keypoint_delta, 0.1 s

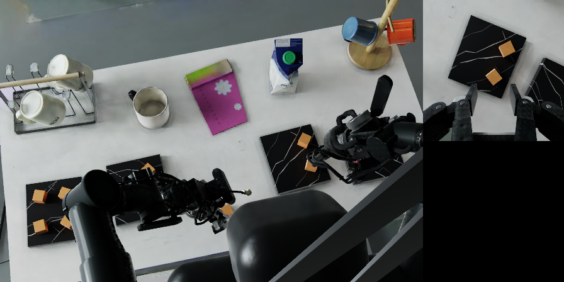R 274 1305 498, -15 97 20, 80 0 60, 47. L 27 1404 375, 38 91 15, 37 -1 -93, 46. Camera 1452, 0 93 37, 100 0 0

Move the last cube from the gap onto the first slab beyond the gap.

R500500500496500497503500503 L510521501502499496498499505
